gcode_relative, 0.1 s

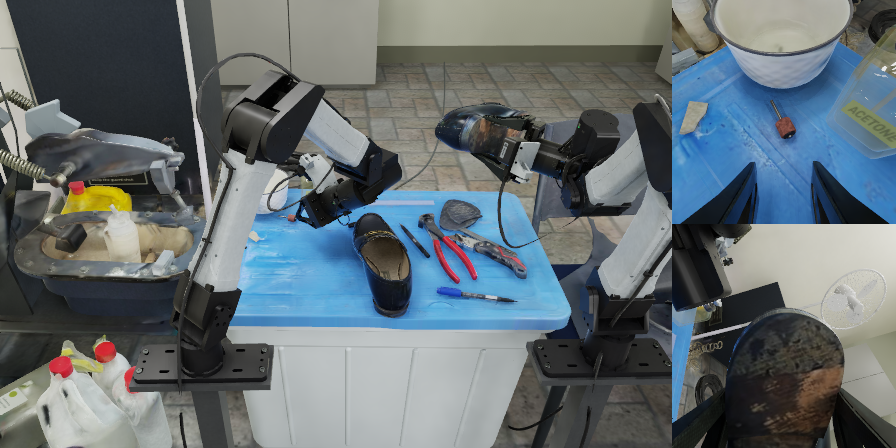R 311 -164 241, 53 84 9, 17 -21 96, 64. L 369 156 48, 55 57 -62, 72 -70 -1, 35. Camera -613 120 702, 82 -2 -57, -2 -100 0

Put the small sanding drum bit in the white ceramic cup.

T1 G91 G1 X0.0 Y0.0 Z0.0 A0.0 B0.0 C0.0 S24.3
T2 G91 G1 X5.0 Y4.1 Z-0.1 A-0.1 B0.0 C0.8 S34.5
